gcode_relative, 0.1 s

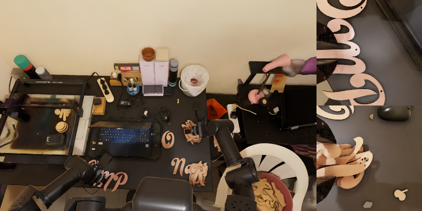R 496 -193 63, 23 18 -96, 15 -98 -14, 61. L 189 366 33, 0 0 -100, -53 -85 0, 28. Camera 70 9 1344, 43 2 -90, 3 -100 -1

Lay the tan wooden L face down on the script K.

T1 G91 G1 X0.2 Y0.4 Z0.7 A0.0 B0.0 C0.0 S51.1
T2 G91 G1 X-1.6 Y0.4 Z-0.2 A0.1 B0.1 C-0.1 S27.3
